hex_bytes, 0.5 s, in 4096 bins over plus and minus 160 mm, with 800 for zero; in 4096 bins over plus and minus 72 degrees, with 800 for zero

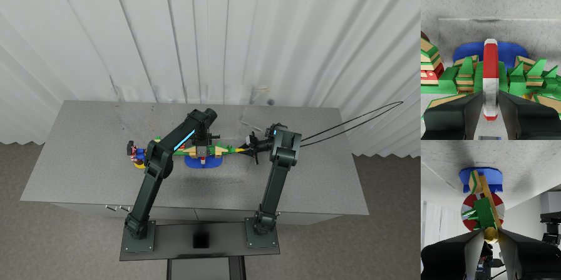R 143 992 458, -91 41 -2, 1 -1 -100, 18. L -47 973 482, 0 100 0, 100 0 2, 20. Camera 1137, -1 89 46, 100 1 0

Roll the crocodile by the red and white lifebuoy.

A0F8CA8FC8088037FDFA4800800800800800800F59
